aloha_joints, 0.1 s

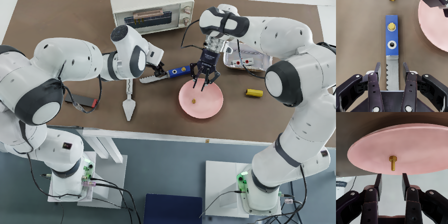R joints 15 18 8 -114 28 93 32, 344 -117 58, -72 25 -65, -33 -94 0, 33. L joints -11 -2 -35 -142 -44 162 68, 419 45 60, 16 -42 -89, -94 -34 -1, 43. Camera -223 -1 1111, 38 1 -92, 7 -100 2
[-0.185, -0.031, -0.615, -2.475, -0.764, 2.819, 1.182, 0.49, 0.258, 0.310, 0.137, -1.998, 0.486, 1.623, 0.553, 0.38]

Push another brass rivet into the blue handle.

[-0.185, -0.031, -0.615, -2.475, -0.764, 2.819, 1.182, 0.50, 0.268, 0.280, 0.146, -2.007, 0.476, 1.617, 0.553, 0.38]
